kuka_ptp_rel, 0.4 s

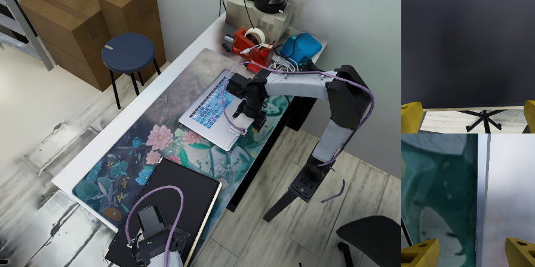R joints 4 96 65 -58 0 -91, 291 -286 65, 1 1 -100, 99 10 1, 56. L joints -23 77 49 -61 1 -40, 194 225 78, 2 -4 -100, 30 -95 4, 87. Camera 82 221 899, 33 -38 -87, -75 -66 0

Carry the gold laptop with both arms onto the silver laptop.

R: PTP_REL {A1 6.28, A2 -10.00, A3 -5.33, A4 3.04, A5 -2.10, A6 7.61}
R: GRIP(50.7)
L: PTP_REL {A1 13.05, A2 -3.70, A3 -2.25, A4 2.74, A5 6.96, A6 11.21}
L: GRIP(86.1)
